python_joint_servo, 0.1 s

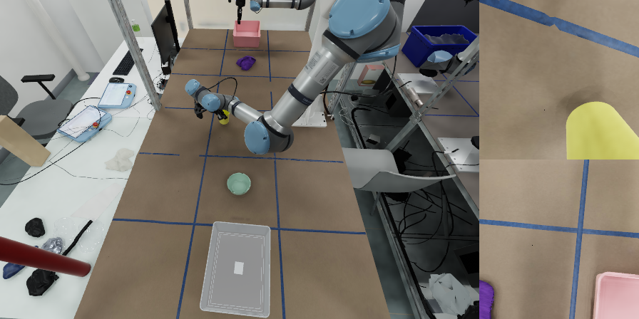R joints 91 -97 98 -81 137 2, 463 -803 230, 10 6 -99, 8 -100 -5, 35. L joints -48 -133 -71 -94 -152 -66, 505 170 99, -44 -25 -86, 33 -94 10, 7. Camera 375 1119 1004, 3 -58 -82, -100 -4 0
right.servo_j([1.584, -1.701, 1.710, -1.417, 2.383, 0.035])
right.gripper.move(0.035)
left.servo_j([-0.833, -2.326, -1.240, -1.649, -2.645, -1.149])
left.gripper.move(0.007)

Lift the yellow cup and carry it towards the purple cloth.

left.servo_j([-0.848, -2.325, -1.277, -1.597, -2.652, -1.127])
left.gripper.move(0.000)
